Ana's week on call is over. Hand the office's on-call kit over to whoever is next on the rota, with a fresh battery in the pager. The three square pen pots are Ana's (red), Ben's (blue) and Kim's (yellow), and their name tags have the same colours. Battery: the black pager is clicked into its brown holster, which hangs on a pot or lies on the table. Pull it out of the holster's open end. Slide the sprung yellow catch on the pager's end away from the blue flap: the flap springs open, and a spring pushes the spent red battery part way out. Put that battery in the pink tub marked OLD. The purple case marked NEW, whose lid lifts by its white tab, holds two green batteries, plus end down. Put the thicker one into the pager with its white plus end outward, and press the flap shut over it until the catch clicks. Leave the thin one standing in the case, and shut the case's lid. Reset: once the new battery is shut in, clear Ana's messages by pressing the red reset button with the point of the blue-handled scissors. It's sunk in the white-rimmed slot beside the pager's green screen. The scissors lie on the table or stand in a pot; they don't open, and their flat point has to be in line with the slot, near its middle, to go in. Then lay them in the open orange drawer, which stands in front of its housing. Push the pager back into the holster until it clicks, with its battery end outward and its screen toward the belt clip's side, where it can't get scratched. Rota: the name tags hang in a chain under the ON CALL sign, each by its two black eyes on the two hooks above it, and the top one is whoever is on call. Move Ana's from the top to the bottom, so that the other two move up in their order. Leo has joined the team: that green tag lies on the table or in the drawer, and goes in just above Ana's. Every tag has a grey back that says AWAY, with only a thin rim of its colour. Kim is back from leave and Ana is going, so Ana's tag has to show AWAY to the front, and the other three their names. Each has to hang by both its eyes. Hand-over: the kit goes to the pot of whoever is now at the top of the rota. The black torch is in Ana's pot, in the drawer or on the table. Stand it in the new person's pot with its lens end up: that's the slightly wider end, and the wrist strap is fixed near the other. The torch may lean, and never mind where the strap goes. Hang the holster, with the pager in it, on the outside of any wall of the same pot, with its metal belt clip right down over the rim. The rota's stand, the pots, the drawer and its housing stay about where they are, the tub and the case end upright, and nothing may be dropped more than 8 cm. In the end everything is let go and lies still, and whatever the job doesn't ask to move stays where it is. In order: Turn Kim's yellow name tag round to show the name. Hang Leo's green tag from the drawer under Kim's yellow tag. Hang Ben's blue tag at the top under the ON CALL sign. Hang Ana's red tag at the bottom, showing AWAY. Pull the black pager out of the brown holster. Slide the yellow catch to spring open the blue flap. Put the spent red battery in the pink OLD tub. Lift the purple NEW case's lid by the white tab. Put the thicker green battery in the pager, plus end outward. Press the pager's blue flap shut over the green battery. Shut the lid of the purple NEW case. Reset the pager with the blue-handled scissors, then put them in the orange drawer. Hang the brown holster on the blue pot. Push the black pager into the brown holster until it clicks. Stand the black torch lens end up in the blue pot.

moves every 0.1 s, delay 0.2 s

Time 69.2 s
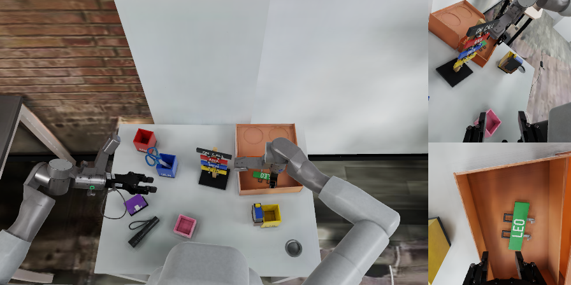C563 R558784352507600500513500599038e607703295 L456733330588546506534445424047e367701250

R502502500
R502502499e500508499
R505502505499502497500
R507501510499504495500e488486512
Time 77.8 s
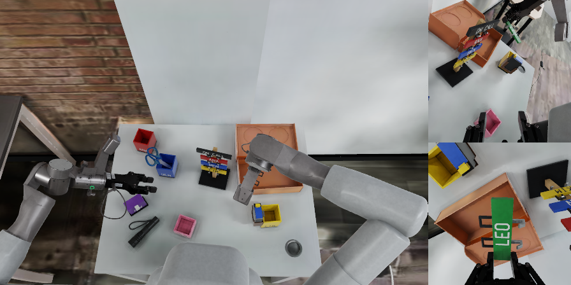C563 R537744351512594532407500537024e593656289 L456733330588546506534445424047e367701250

R470511481507471486490
R470514481507471485490
R469515483507470485490
R469519483506471485490e456490509
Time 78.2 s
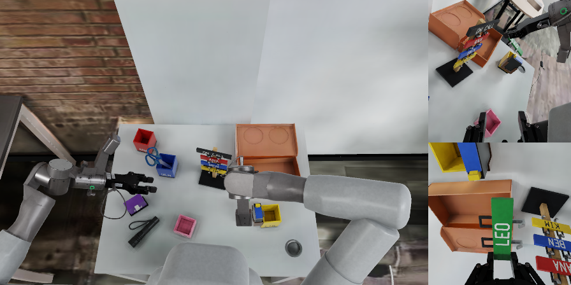C563 R526748345515587548402518496024e582651292 L456733330588546506534445424047e367701250

R469521485506471484490e452493510
R470523489506471483490
R469527490505472483490
R469531494505472483490
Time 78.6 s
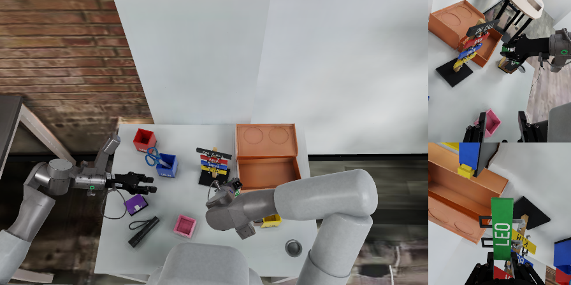C563 R513755340510578562418541460024e565649296 L456733330588546506534445424047e367701250

R468532499505472483490e460528522
R468536508505474482490e466537525
R467541514504475483490
R473538522503480485490
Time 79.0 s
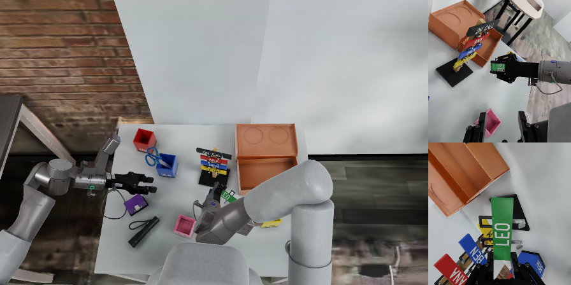C563 R497770342500571571458564436024e547659304 L456733330588546506534445424047e367701250

R480532528502486487490e493546521
R487523523501493492490e504540519
R492517514500497496490
R495508506
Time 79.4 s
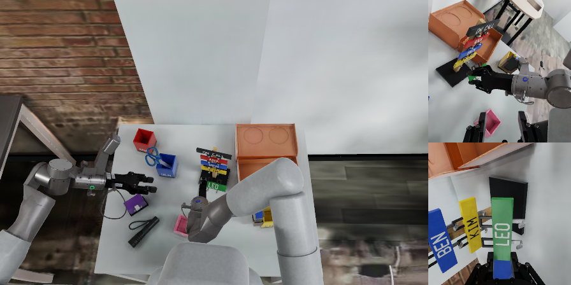C563 R490780351498568573481571433024e541671310 L456733330588546506534445424047e367701250

R499503502e503507503
Re505505502
hold
R500498502
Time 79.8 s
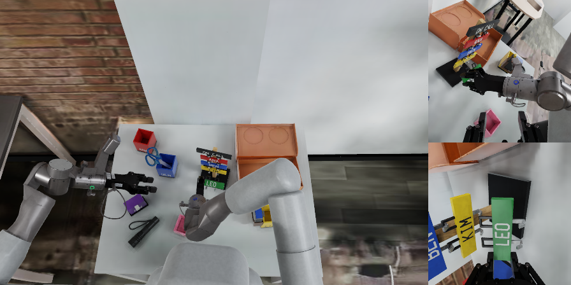C563 R489782352498568573483572432024e542676312 L456733330588546506534445424047e367701250

R500498502
R500499502
R500499502
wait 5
R500500505504500500490
R501502510507500499490
R501505509505500499490e506523507
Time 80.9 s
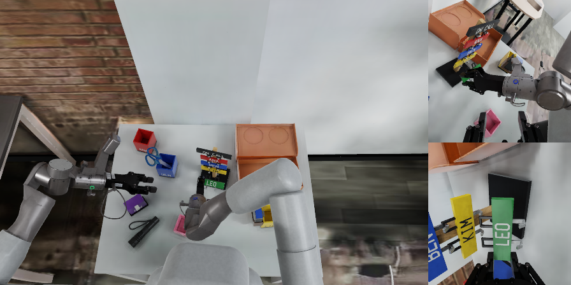C563 R489782354498565576483574435024e543679313 L456733330588546506534445424047e367701250

R501505508503500499490e514526509
R502506503
R500506501
R500504503e513519505
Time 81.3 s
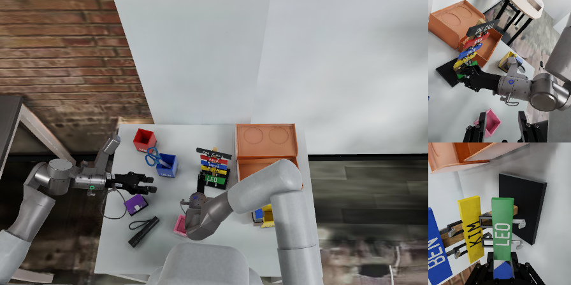C563 R490783357499562578484577439024e546685315 L456733330588546506534445424047e367701250

R501506502e517524506
R501509499
R500508499
R500506502e509517502
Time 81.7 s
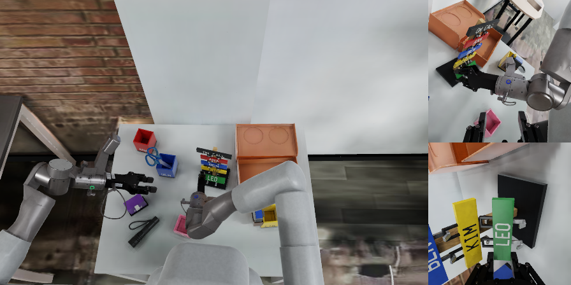C563 R490785358499562578484577439024e549690316 L456733330588546506534445424047e367701250

R500504501e509515502
R501504499
R500503497
R500503497
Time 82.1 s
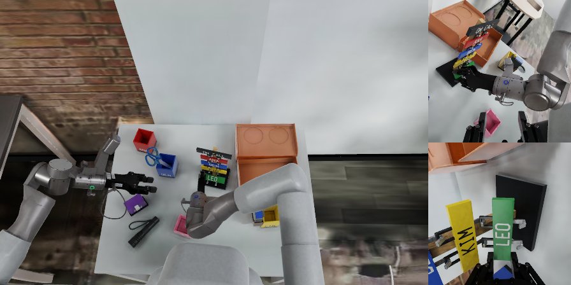C563 R490786359499561579483578439024e551694317 L456733330588546506534445424047e367701250

R500503497
R500503497
R500503497
R500503497
R500503498
R500503498
R500503497
R500503497
R500503497
R500503497499500500516
R500503497499500500516
R500502498499500500513
hold
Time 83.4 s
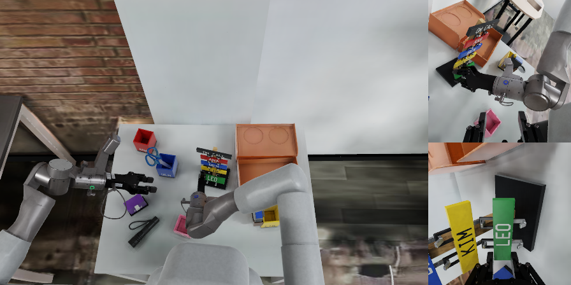C563 R490787358499562578483577438036e551694317 L456733330588546506534445424047e367701250

hold
hold
hold
hold
